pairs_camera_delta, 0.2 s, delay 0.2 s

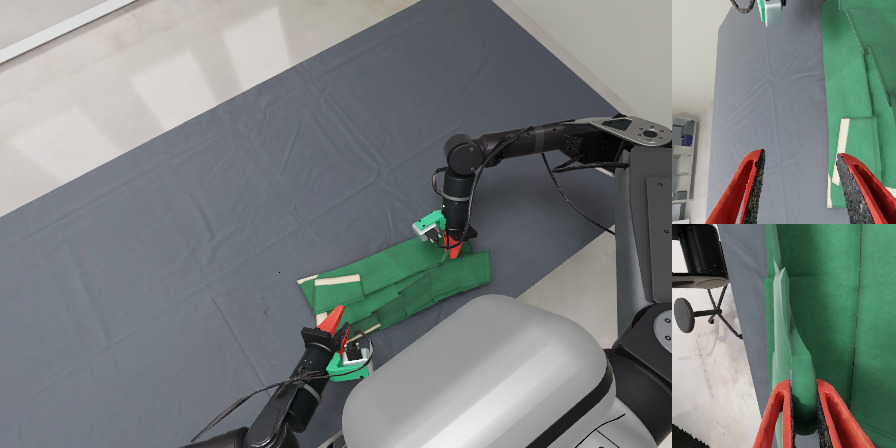R 259 62 856, 4 85 52, -26 -49 83, 11. L 7 172 689, 42 -55 73, 23 84 50, 39. Camera 926, 0 -33 -94

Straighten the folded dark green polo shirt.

R: position x=-5 y=-3 z=+11 rotation rx=-2.9 ry=+0.8 rz=-0.2 grip=-11 | L: position x=-15 y=+4 z=-16 rotation rx=+0.0 ry=+0.0 rz=-0.1 grip=+1
